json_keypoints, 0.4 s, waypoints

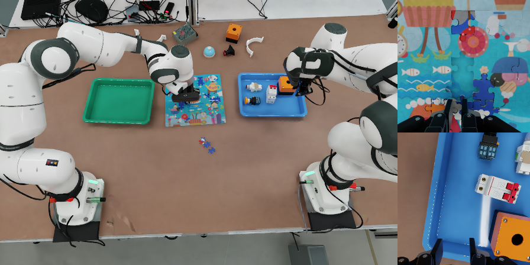R 370 -449 152, 0 0 -100, 99 14 0, 36. L 423 55 20, 0 -1 -100, -4 100 -1, 15. Camera -233 9 1076, 41 0 -91, -4 -100 -1
{"right": {"points": [370.4, -449.3, 271.8, 342.7, -452.8, 151.8, 398.1, -445.0, 151.8]}, "left": {"points": [423.4, 56.6, 139.9, 422.2, 72.8, 19.8, 423.4, 38.0, 20.1]}}

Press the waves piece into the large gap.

{"right": {"points": [370.2, -448.8, 271.1, 342.4, -452.2, 151.1, 398.2, -444.5, 151.2]}, "left": {"points": [351.9, 27.6, 173.5, 346.1, 61.7, 53.6, 357.5, -6.0, 53.4]}}
